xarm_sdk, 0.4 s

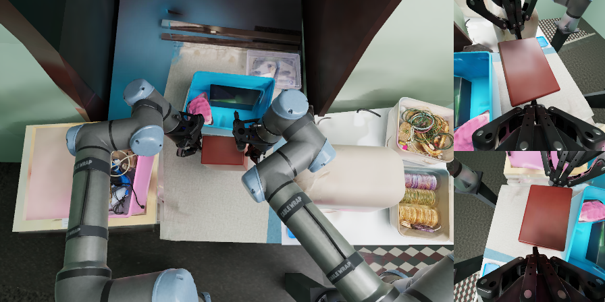R 503 -2 217, -16 25 -95, 98 17 -12, 0. L 520 151 190, -27 -46 -85, -93 35 11, 0. Camera 273 63 1207, 23 0 -97, 1 -100 0
right.set_servo_cartesian([503.0, -2.1, 217.3, -172.6, -15.8, 97.6])
right.set_gripper_position(2)
left.set_servo_cartesian([520.1, 151.4, 190.5, 172.4, -31.3, -106.5])
left.set_gripper_position(0)

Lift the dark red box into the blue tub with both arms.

right.set_servo_cartesian([536.7, -4.2, 263.7, -172.8, -16.4, 97.8])
right.set_gripper_position(0)
left.set_servo_cartesian([553.8, 142.3, 236.1, 172.5, -31.9, -106.5])
